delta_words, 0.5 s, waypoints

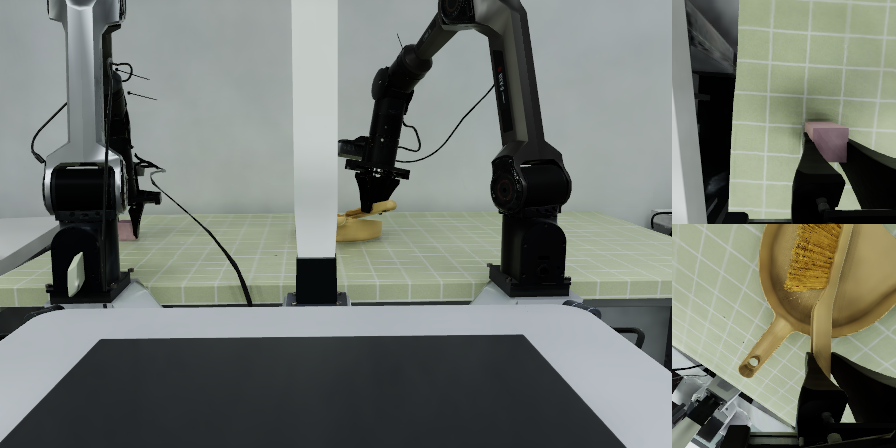R 68 173 1071, -16 98 -10, 79 19 59, 22. L -407 228 1108, -3 95 30, 99 -1 11, 27. Camera 246, 0 19 98, 100 0 0

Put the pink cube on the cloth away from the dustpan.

R down 2 tipaway 0 close 5 L down 1 tipaway 0 close 4
